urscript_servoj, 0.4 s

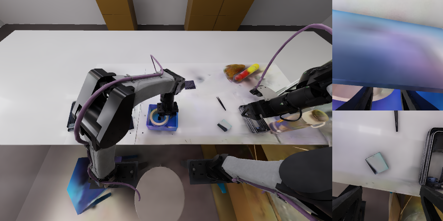R joints -43 86 74 -73 -8 -53, 219 -400 171, 17 4 -99, 18 -98 0, 72. L joints -41 123 93 -70 9 -44, 257 -27 48, -24 0 -97, 7 -100 -2, 34. Camera 53 -6 550, 44 -3 -90, -3 -100 2
servoj([-0.7491, 1.4995, 1.2983, -1.2707, -0.1438, -0.9254]) # right
rq_move(50) # right
servoj([-0.7128, 2.1539, 1.6166, -1.2184, 0.1564, -0.7675]) # left
rq_move(158) # left

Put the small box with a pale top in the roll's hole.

servoj([-0.7309, 1.4840, 1.2232, -1.2156, -0.1451, -0.9657]) # right
servoj([-0.7096, 2.1477, 1.6637, -1.2655, 0.1557, -0.7642]) # left
rq_move(157) # left
